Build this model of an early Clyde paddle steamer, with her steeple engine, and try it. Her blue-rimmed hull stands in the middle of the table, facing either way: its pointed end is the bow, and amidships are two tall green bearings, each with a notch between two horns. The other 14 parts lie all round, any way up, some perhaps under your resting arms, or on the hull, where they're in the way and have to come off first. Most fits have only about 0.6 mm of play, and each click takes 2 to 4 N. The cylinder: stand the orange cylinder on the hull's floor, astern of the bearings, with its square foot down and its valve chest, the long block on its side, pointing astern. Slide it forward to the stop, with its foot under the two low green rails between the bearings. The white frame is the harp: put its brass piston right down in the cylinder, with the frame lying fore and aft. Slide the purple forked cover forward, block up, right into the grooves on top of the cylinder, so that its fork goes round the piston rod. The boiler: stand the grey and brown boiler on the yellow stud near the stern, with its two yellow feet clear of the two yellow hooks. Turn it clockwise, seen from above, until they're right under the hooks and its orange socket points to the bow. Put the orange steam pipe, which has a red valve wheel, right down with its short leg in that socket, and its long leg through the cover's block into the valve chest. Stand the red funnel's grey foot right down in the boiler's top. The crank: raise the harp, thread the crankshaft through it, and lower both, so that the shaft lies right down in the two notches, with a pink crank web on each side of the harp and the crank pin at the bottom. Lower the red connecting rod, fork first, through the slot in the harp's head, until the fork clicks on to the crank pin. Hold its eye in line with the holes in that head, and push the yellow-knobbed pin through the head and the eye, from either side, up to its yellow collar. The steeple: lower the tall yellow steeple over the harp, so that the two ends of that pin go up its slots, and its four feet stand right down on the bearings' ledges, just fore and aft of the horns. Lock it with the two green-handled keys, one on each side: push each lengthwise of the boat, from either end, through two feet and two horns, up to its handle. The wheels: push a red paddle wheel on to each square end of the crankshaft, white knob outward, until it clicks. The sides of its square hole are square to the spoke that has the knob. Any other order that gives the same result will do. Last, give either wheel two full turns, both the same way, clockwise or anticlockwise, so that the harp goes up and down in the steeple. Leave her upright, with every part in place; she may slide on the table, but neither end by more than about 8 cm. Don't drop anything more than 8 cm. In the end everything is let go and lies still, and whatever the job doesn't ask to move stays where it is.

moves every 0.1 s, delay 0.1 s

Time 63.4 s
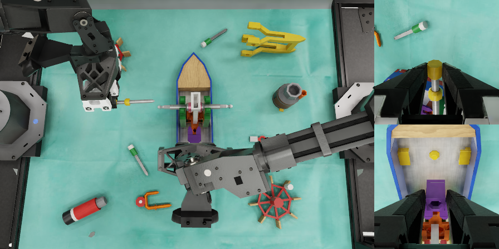C579 R503657262499597525400499501017 L458637286498592460494539592013

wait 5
R501500501
R501500502
R501500505
R500500508
R500499514
R500499518
R499498521
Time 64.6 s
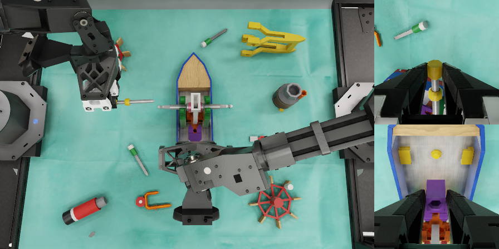C579 R503658264500597525400500500017 L458637286498592460494539592013

R499497522
R500497521
R500497520
R500497518
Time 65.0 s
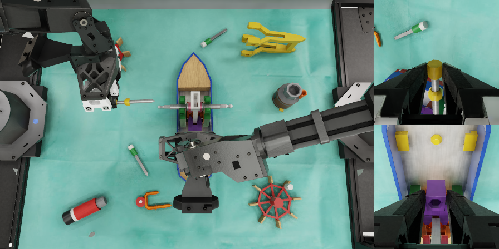C579 R503658268500597524400500499017 L458637286498592460494539592013

R499497520
R500497523502502501490
R499497526502503501490
R499498528502503500490
